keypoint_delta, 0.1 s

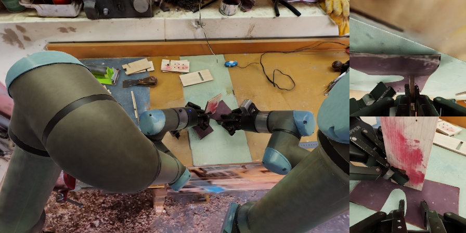R 208 727 392, -57 71 42, 60 0 80, 28. L 148 715 411, 69 58 44, -54 0 84, 7. Camera 742, 2 87 49, 100 -2 0

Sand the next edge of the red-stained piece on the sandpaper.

R500500500497500496503500503 L484501491504500494496500506
